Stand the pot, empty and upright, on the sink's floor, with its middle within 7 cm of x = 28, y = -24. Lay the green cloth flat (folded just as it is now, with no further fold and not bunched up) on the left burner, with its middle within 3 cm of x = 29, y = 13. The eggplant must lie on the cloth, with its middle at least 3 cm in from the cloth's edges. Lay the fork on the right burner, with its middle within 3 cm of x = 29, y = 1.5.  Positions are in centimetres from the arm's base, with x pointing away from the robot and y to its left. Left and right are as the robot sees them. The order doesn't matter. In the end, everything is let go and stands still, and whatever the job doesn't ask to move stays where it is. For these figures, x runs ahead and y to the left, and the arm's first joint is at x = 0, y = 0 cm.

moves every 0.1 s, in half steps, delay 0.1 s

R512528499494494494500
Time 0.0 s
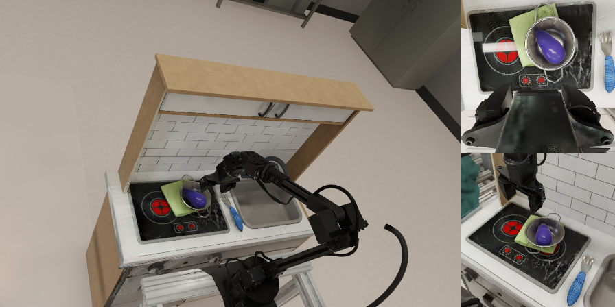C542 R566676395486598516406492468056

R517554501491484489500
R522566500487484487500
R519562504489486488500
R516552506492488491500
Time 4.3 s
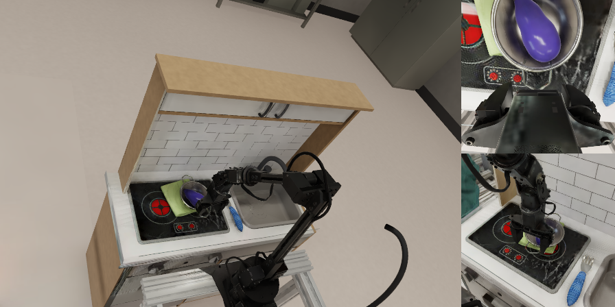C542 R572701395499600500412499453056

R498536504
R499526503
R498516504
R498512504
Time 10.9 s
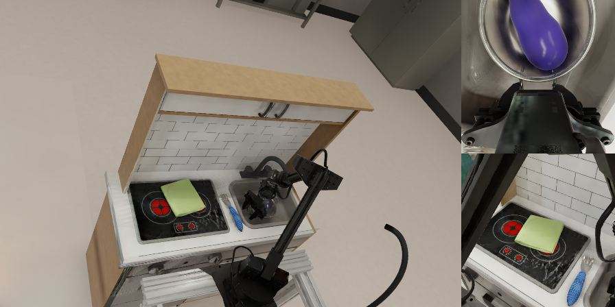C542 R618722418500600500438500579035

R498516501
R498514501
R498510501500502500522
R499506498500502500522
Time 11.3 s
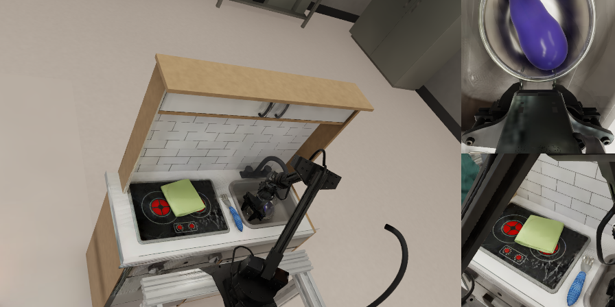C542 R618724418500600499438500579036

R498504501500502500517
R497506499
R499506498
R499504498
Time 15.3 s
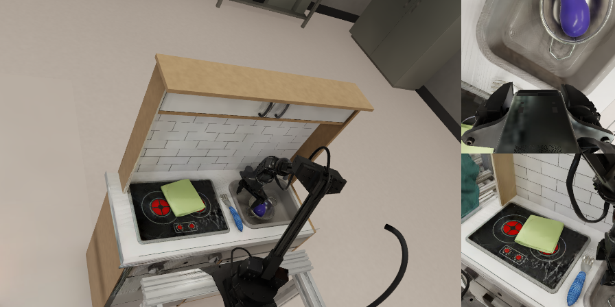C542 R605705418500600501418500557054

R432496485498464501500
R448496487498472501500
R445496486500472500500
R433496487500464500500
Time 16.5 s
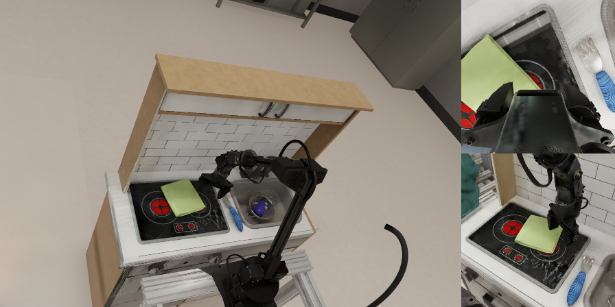C542 R574704414500600502400499505054

R456512488497476499500
R456512488497474499500
R463510488497480499500
R471510493497484499500
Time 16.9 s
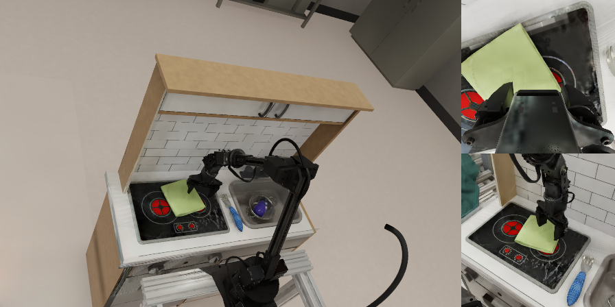C542 R566705412500600501400500491054

R477510494499484498500
R481510493499488498500
R481508493498488501500
R482508495498488501500
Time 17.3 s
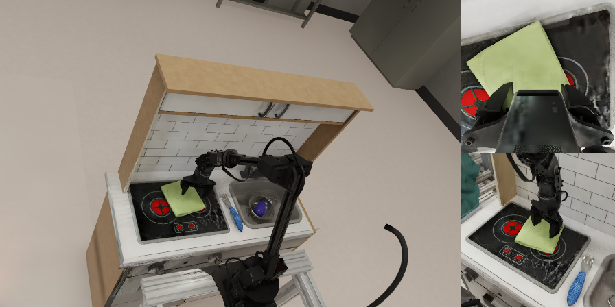C542 R562707411500600500401500483054

R482508495500490500500
R482508495500488500500
R486506497500490500500
R492504498
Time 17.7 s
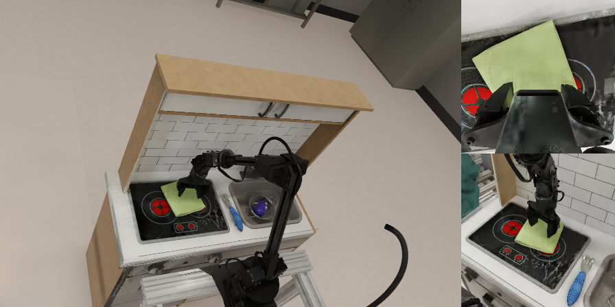C542 R560709411500600500402500478054

R493500497
R494500499
R494500499
R494500499
R493500497
R494500499
R494500499
R494500499
R494500499
R494500499
R494500499
R495500496
R495500496
R496500498
R496500498
R496500498
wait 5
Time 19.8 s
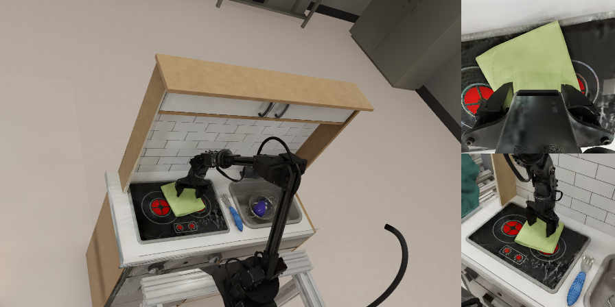C542 R559709411500600500403500476054

hold
R498512501
R500526500
R502530499
R502524496
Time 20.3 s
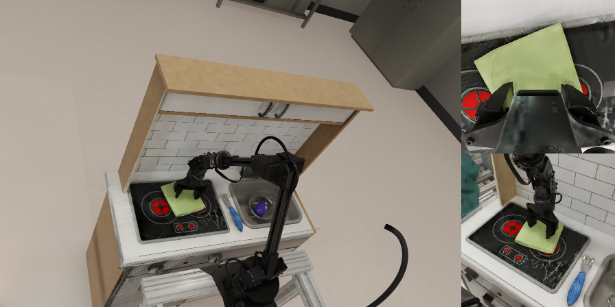C542 R559712411500600500403500476054

R500514500
R502514499
R497512488
R489510481
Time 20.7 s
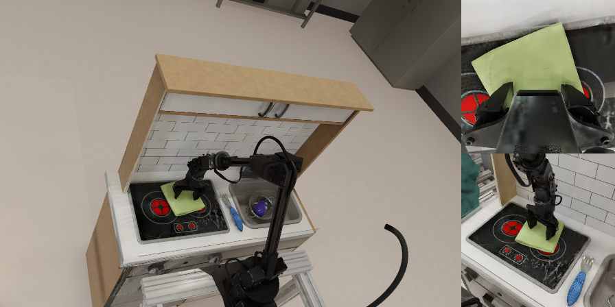C542 R559712411499600501403500475054

R476510471
R465508458
R457508450
R458510448495498496500
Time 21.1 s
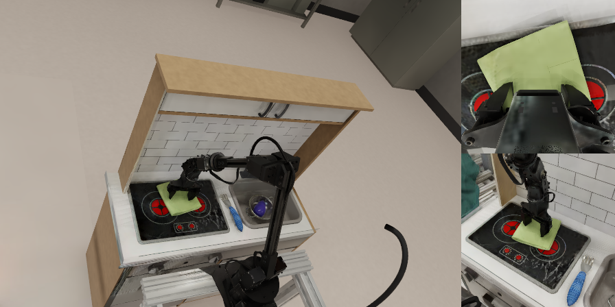C542 R553712409498600503403499476054

R469510458
R478510464
R481510467
R483510471
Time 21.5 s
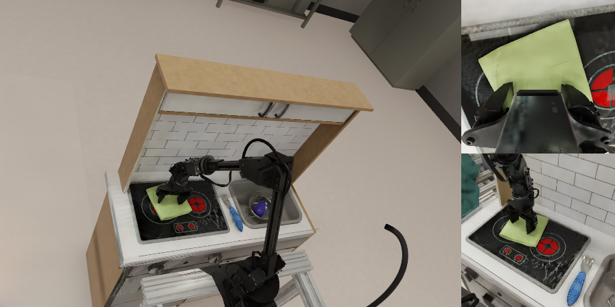C542 R547712404498600503403499476054

R486510471
R491508475
R492508477
R492510477
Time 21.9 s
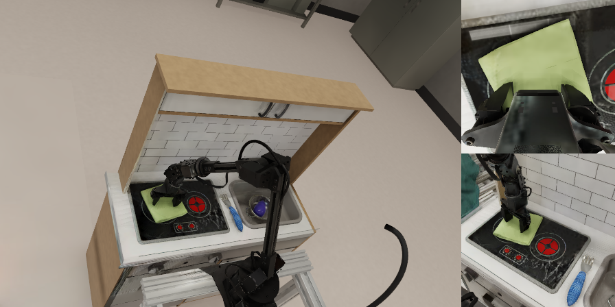C542 R544712401498600503403499475054

R490510478
R490508478
R495510482
R499510488
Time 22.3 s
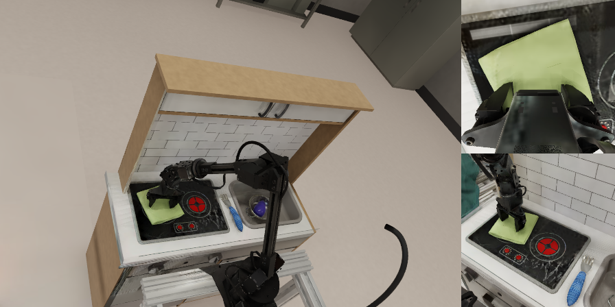C542 R541712399498600503403499475054

R502510489
R503510491
R503510491
R503510491
R503510491
R505510489
R505510489
R503508493
R503508493
R504508492
R504508492
R503506493
R503506493
R503506493
R503506493
R503506493
R503506493
R503506493
R501506494
R503480493
R502454496
R527448501500498500500
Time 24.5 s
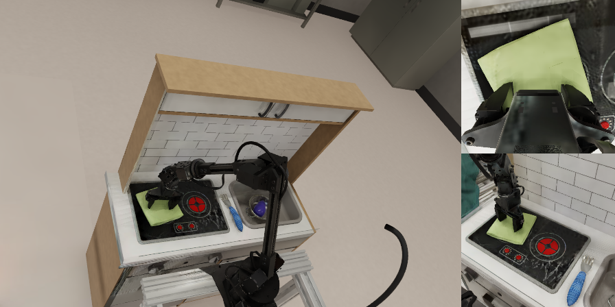C542 R542712397501600501403501475054

R551448512503496505500
R553452518503498505500
R563470523502500503500
R574482520502496503500
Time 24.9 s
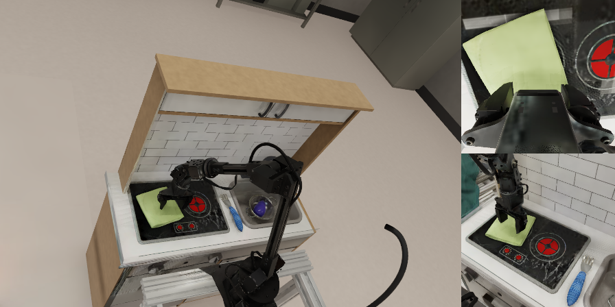C542 R550706396502600499405501470054

R581488520505498504500
R550486522506502506500
R550486522505500504500
R564488520505494504500
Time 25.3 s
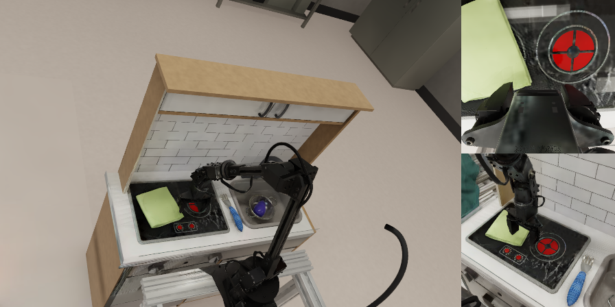C542 R562706397502600496406501466054

R578488523508496504500
R552488520508502504500
R552486520507502503494
R567488520507494503494
